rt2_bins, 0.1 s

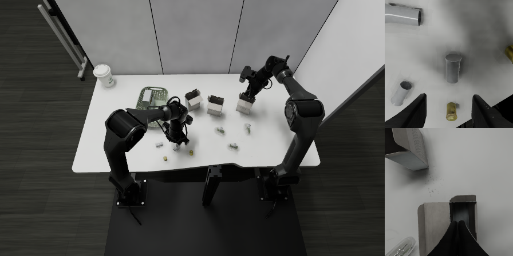R 414 -232 155, 18 30 -94, 87 -50 1, 0. L 206 123 74, -15 14 -98, -68 -74 0, 43. Camera -197 49 934, 48 -1 -88, -3 -100 -1

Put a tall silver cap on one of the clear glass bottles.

0 128 128 128 128 128 128 255 129 127 127 128 129 128 149
